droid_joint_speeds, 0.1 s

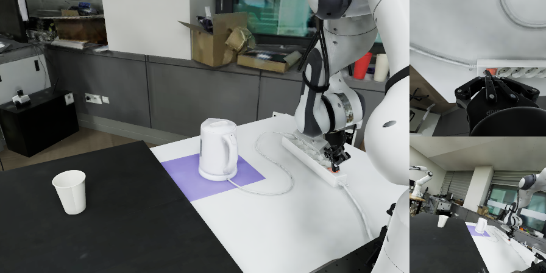R joints -20 48 -18 -113 -9 165 76, 462 -403 59, -6 -28 -96, 99 -17 -2, 0. Camera -142 438 650, 78 -44 -45, -49 -87 0

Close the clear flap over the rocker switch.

[-0.02, -0.40, 0.07, -0.22, 0.04, -0.18, -0.11, 0.55]
